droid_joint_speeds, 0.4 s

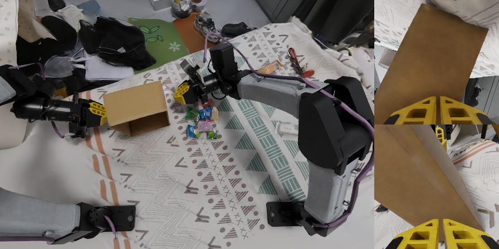R joints 28 136 91 5 -80 -11, 370 72 98, -35 93 -11, 85 26 -45, 4. L joints 22 112 75 -79 55 -82, 305 287 111, 6 -85 -52, 89 28 -35, 4. Camera 138 48 551, 29 -1 -96, -2 -100 1

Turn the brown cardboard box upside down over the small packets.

[0.11, 0.01, -0.19, 0.74, 0.09, 0.23, 0.96, -0.12, -0.33, -0.25, 0.36, -0.02, -0.32, 0.96]
